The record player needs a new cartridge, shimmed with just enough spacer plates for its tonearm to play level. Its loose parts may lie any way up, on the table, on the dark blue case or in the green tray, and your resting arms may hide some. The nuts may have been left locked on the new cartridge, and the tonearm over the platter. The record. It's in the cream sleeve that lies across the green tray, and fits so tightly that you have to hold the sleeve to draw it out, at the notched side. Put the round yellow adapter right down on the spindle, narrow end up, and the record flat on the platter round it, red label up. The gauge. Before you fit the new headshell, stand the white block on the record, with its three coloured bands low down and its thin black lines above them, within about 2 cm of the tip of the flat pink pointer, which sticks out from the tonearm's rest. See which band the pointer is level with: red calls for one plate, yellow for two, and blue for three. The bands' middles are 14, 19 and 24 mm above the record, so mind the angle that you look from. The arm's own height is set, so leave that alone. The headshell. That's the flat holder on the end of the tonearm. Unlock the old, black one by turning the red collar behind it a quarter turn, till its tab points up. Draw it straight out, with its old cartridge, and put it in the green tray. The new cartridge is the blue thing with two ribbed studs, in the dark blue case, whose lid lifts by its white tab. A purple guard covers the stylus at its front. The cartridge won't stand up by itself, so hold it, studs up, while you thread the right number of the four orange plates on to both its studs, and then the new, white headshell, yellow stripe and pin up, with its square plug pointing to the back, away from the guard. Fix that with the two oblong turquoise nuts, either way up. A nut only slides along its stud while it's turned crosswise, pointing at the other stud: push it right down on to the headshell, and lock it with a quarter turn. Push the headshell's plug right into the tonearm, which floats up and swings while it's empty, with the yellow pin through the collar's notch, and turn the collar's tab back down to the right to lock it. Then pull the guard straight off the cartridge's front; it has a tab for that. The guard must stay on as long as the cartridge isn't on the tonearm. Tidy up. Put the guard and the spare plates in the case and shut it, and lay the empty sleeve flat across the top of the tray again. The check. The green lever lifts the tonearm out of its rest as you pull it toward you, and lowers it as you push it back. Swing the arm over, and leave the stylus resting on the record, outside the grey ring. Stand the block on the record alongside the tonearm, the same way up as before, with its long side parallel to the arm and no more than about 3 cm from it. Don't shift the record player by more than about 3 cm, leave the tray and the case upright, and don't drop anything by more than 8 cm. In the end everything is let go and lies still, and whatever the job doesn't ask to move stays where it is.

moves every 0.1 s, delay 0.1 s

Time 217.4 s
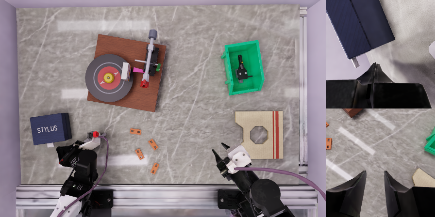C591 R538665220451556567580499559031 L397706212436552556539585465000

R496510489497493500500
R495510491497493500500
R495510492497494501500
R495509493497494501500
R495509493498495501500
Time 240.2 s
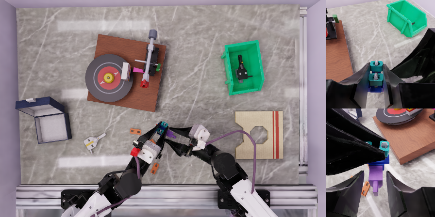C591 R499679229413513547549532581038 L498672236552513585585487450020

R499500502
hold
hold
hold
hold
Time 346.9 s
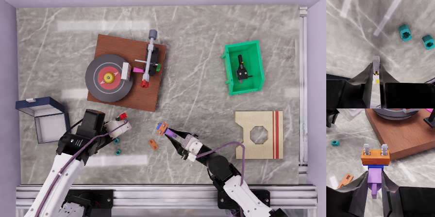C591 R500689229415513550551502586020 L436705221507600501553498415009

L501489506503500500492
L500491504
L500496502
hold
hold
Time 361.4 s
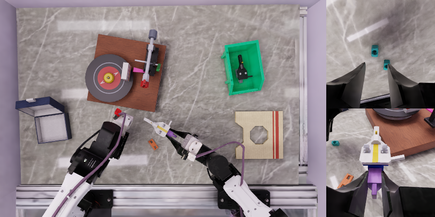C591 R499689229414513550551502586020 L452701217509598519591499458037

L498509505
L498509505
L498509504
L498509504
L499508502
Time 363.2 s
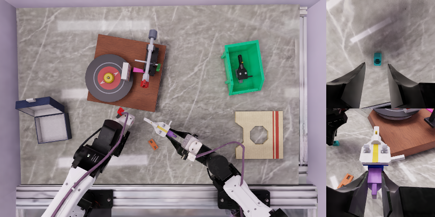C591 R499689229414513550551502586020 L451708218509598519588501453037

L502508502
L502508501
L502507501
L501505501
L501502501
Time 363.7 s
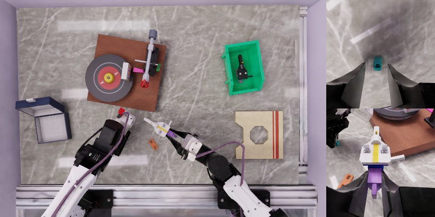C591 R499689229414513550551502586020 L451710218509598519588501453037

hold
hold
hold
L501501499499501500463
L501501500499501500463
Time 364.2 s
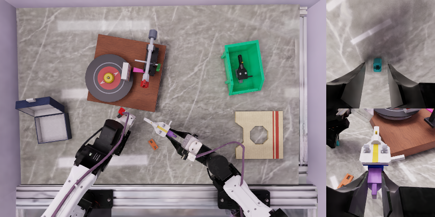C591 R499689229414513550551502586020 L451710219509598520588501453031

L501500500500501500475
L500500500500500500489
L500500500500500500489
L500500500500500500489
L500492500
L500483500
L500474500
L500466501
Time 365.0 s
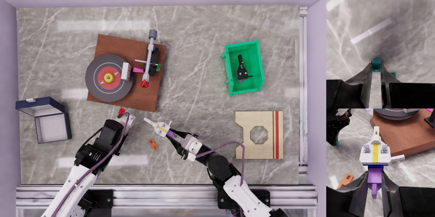C591 R499689229414513550551502586020 L451710218509598518588501452013

L502468504
L502475503
L501483501
L500488500
L501487502
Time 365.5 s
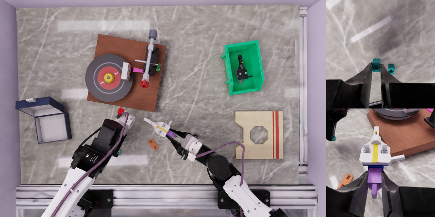C591 R499689229414513550551502586020 L451705218509598517588501452013

L502487503
L502488504
L502491505
L501496503
hold
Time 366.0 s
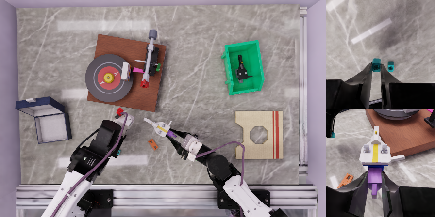C591 R499689229414513550551502586020 L451702219510598520588501452013

hold
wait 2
L515483506499500499490
L530465512498501498490
L546453518497501497490
L554453516495501496490
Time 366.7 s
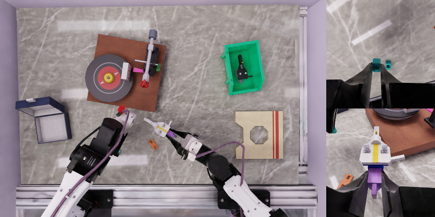C591 R499689229414513550551502586020 L458691225513596523587500450013

L554464509491500497490
L552470505489499498490
L554472506489499498490
L556472507489499498490
L549481505490499499490
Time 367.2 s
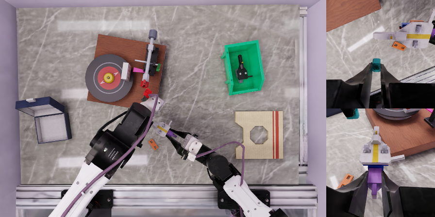C591 R499689229414513550551502586020 L482674235520596520585493448013

L539491501490499500490
L527501495490499501490
L520504494490499502490
L518503496492499501490
L514504495494499501490
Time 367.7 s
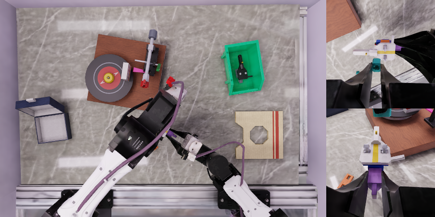C591 R499689229414513550551502586020 L494670238522596515585488448013

L509510493495499501490
L505514492495499502490
L505517494496500501490
L506520495496500501490
L506522495496500501490
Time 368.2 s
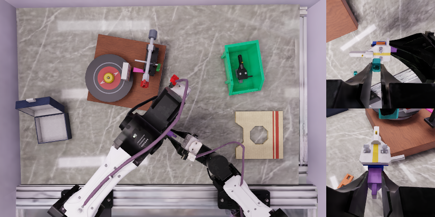C591 R499689229414513550551502586020 L495670238522597513585488449013

L508521497
L508517497
L508514497
L507511497
L507510497
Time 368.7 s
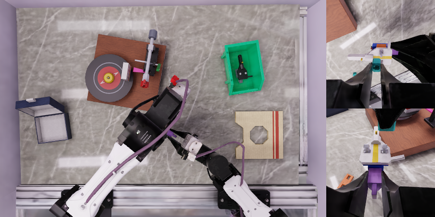C591 R499689229414513550551502586020 L496673238521597512585487449013

L506510496
L506510496
L505509496
L504506497
L502504500
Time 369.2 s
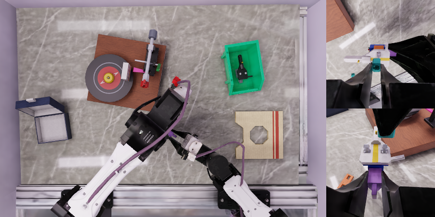C591 R499689229414513550551502586020 L497675237522597511585487449013

L500503501
L499502501
L499502500
L499502500
L499502500
L499501500
hold
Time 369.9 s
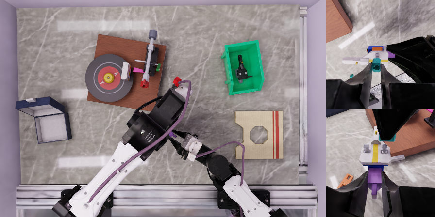C591 R499689229414513550551502586020 L498676237522597511585486449013

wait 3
L499501499
L499502499
L499503499
L499502499
L500501500
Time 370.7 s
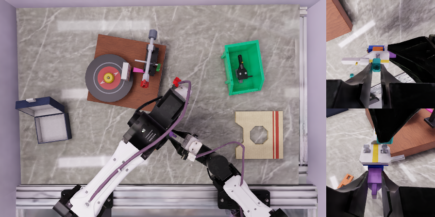C591 R499689229414513550551502586020 L497677237521597509585487449013

L501500500
L501499501
L501497501
L500497500
L500496500
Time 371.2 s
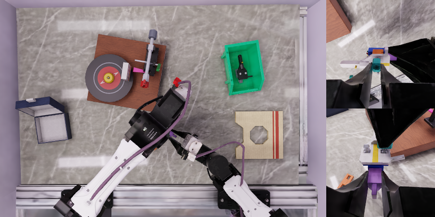C591 R499689229414513550551502586020 L497679237521597509585486449013

L500497500
L499496500
L499497500
L499496500
L499494500503500500490
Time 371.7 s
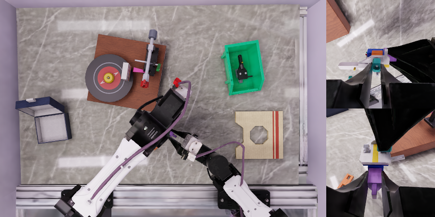C591 R499689229414513550551502586020 L498680236521597508585485450013

L499493501503500499490
L499493501503500499490
L499493501503500500490
L499491501503500499490
L499491501503500499490
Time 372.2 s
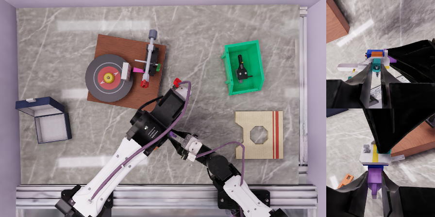C591 R499689229414513550551502586020 L498681236521597508585485450013

L499492501
L499494501
R501503499
R501503499 L501503500
R501502499 L501504500
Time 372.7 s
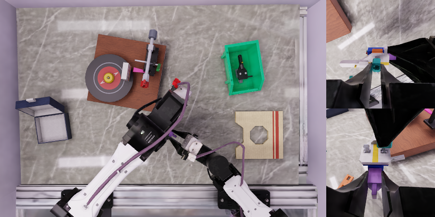C591 R499688229414512550551502586020 L497678236522597511585486449013

R501502499 L501504500
R500502499 L501504500
R500502499 L501504500
R501502499 L501504500
R501502500 L501504500
R501502500 L501504500
R500502499 L501504500
R500502499 L502503500
R500502499 L502503500
R501502500 L502503500
R501502500 L502503500
R501502500 L502501500
R500502499 L501500500
R500502499
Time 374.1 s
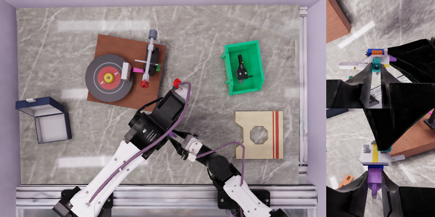C591 R499688229414512550551502586020 L498679236522597510585486449013

R500502499
R501502500
R501502500
R501502500
R500502499
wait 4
L500501500
L500504500
L500506499
L501507499
L501504500
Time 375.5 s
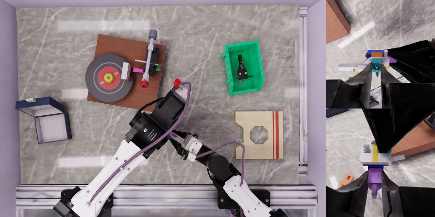C591 R499689229414513550551502586020 L498681236522597510585486449013

hold
R499497501
R499497501 L500498501
R499497501 L500498501
R499497501 L500498500
R499497501 L500498500
R499497501 L500498500
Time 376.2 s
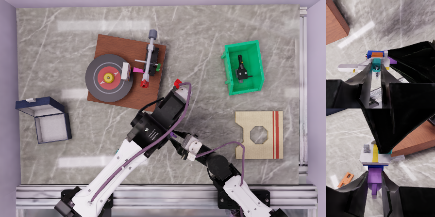C591 R500690228415514550551502586020 L498682236522597510585486449013

R499496501 L500497500
R499496501 L500497500
R499496501 L500497500
R499496501 L499497500
R500496501 L500497500
R500497501 L499498500
R500498501
hold
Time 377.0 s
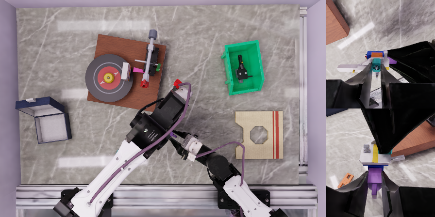C591 R500689229414513550551502586020 L498681236522597510585486449013

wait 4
L500502500
L499502500499492501490
L499502501498484502490
L498502501497476503490
L497501501496472503490
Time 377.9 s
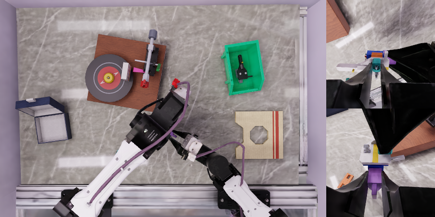C591 R500689229414513550551502586020 L498681236521597511588486455013

L497501501496470503490
L497501500495469503490
L497501501495468504490
L497501501495468504490
L497501501495468504490
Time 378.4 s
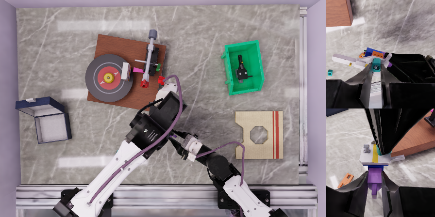C591 R500689229414513550551502586020 L497681236515598514598487486013

L497503501494468504490
R500502500 L496505501494468505490
R500503500 L496506501493467505490
R501504500 L495507502493467506490
R501504500 L494508502493467506490
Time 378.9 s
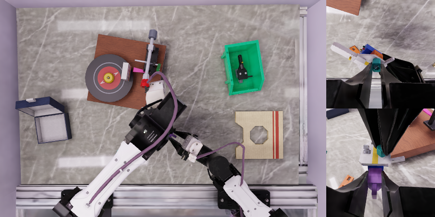C591 R499688229414511550550501586020 L497680236508599513596489525013

R501504500 L494508501493468506490
R500504499 L494508500493468506490
R501504500 L495508500493468506490
R501504500 L495508501493467506490
R501503500 L495507501493467506490
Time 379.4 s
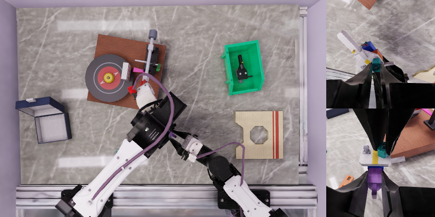C591 R499688229414511550550501586020 L497680235501600510584494553013

R500503499 L495507501494467506490
R500502499 L495506500494467506490
L495506500494468506490
L495506500495476505490
L496506501496484505490
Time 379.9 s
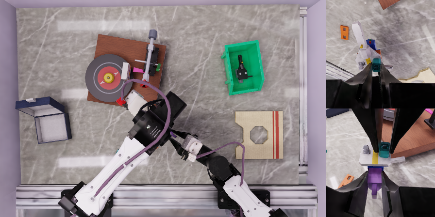C591 R499688229414512550550502586020 L496680235496600504561499579013

L496505501496491504490
L496505501497494504490
L496505501497496503490
L496505501497497503490
L496505501497498503490
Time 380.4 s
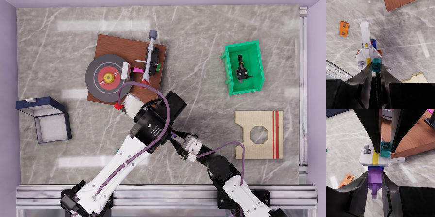C591 R499689228414512550550502586020 L496681235494600502553501585013

L497503501498499502490
L497502500
R500497501 L498500499
R500497501
R499497501
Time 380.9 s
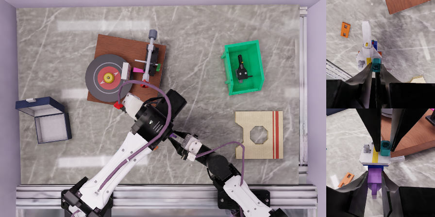C591 R500689228414514550550502586020 L496682235492600500551504586013

R499497500
R499497500 L499500500500500500514
R500497501 L499500500500500500508
R500497501 L499500500500500500507
R500497501
R499497500
R499497500
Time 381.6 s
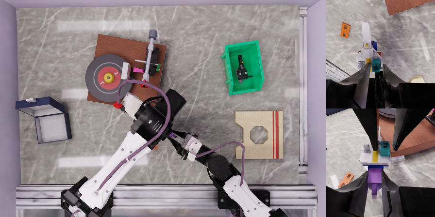C591 R500689228414514550550502586020 L495682236492600500551504586021

R499497500
R500497501 L500495499
R500497501 L499491499
R500497501 L498485500502501498500
R499497500 L499480501505501496500
R499498500 L498475503509501492500
R500498500 L497468503512500489500
L493469500511508490517
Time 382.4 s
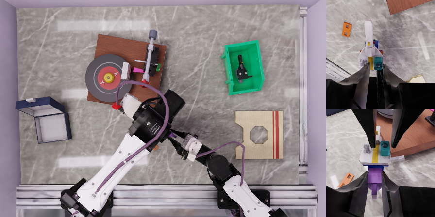C591 R499689228414513550550502586020 L494680235493600501551502586021

L491473498510516492517
L489484495507524495513
L487494491505528498500
L485497490504530499500
L485497489505530498500
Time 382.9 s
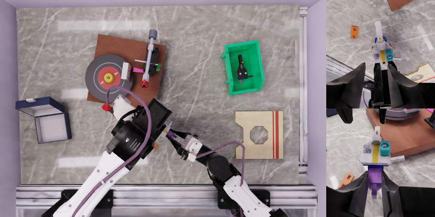C591 R499689228414513550550502586020 L488673232499600508565494576037

L484497489506531498500
L483499488506531498500
L483502489506531498500
L483505490506531498500
L483508491507531498500
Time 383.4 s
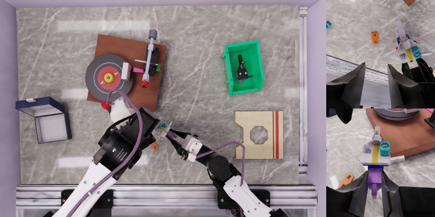C591 R499689228414512550550502586020 L479675224500600509586496551037

L483510491507531497500
L483511491507531497500
L484511492507531497500
L484512493508532498500
L484514493508532498500
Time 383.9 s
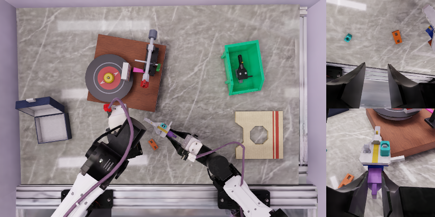C591 R499689228414512550550502586020 L468681217502599512598497517037

L483515492508532498500
L483515493508531498500
L484517493508531498500
L484519494508531498500
L486523495508529499500
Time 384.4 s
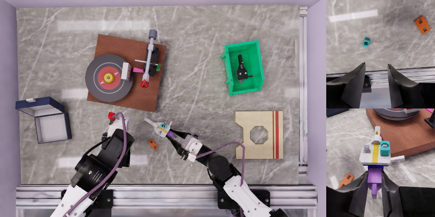C591 R499689228414512550550502586020 L459688210503599514599499487037

L489524497507526498500
L494522501507523498500
L499515505506517497500
L504513509506513496500
L506511510506509496500
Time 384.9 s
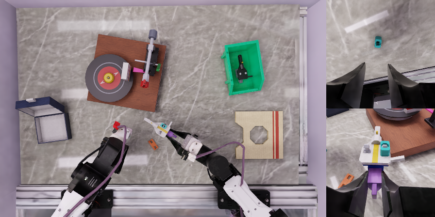C591 R499689228414512550550502586020 L452697205504599515593502463037

L507512509505507496500
L507511508504505496500
L508509508504504496500
L508509508504504496500
L507510507503504496500
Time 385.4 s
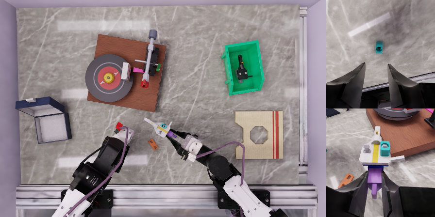C591 R499689228414512550550502586020 L452701206505598517591502458037

L506510507503504496500
L507507507503503496500
L507504507503503496500
L508502507502502497500
L507501506502502497500
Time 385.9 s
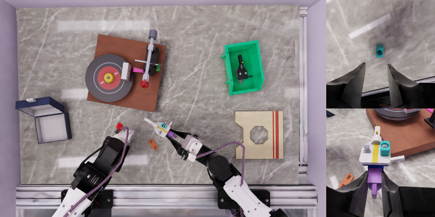C591 R499689228414512550550502586020 L451704206506598518590502457037

L507501506502502497500
L507501506502502497500
L507501505501502497500
L505501503
L503501501
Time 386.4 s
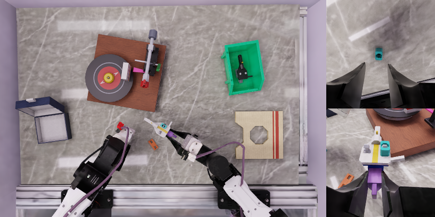C591 R499689228414512550550502586020 L452703207508598520590502456037

hold
hold
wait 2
L500505500
L500509500500501501500
L500509500
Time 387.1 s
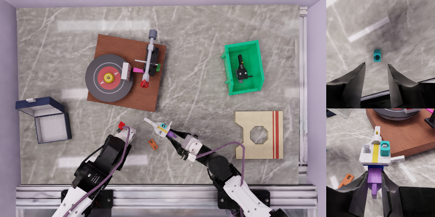C591 R499689228414512550550502586020 L453704207509598520589500455037

L499511499
L499510500
L500511501
L500509500
L499509500
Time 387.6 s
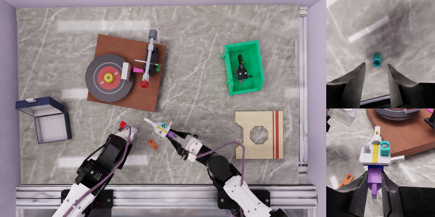C591 R499689228414512550550502586020 L453708207509598519589501455037

L499509500
L499508500
L499506500
L499503500
L499502500
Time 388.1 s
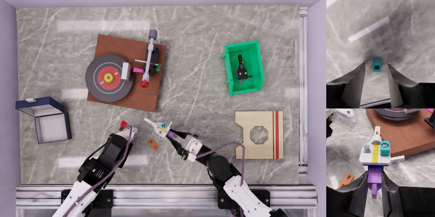C591 R499689228414512550550502586020 L453710208509598519589501455037

L498502499
L498502499
hold
hold
hold
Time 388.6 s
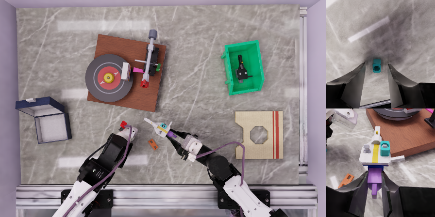C591 R499688228414512550550502586020 L453711207509598519589501455037

L500500500500500500463
L500500499500500500463
L500500499500500500475
L500500500500500500489
L500500500500500500488
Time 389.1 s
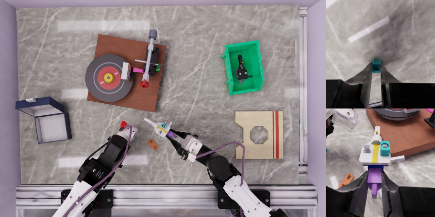C591 R499689228414512550550502586020 L453711207509598519589501454013

L500500500500500500488
L500491500
L500482500
L499474500
L500466501
L503469505
L503477503
L501486501
